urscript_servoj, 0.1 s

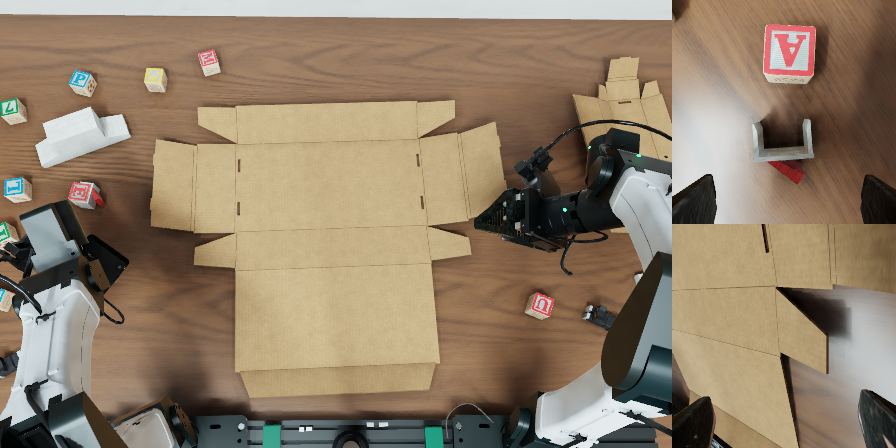R joints -14 103 65 -59 -40 -14, 305 -221 100, 8 63 -77, -5 -77 -63, 69. L joints 24 76 36 -28 -13 -28, 232 398 68, 23 36 -90, 83 -56 0, 69. Camera 40 41 903, 32 -2 -95, 0 -100 2
servoj([-0.2524, 1.8061, 1.1429, -1.0312, -0.7009, -0.2374]) # right
rq_move(67) # right
servoj([0.4137, 1.3193, 0.6335, -0.4887, -0.2198, -0.4944]) # left
rq_move(67) # left

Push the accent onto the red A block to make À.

rq_move(64) # right
servoj([0.4111, 1.3358, 0.6076, -0.4701, -0.2471, -0.5992]) # left
rq_move(65) # left
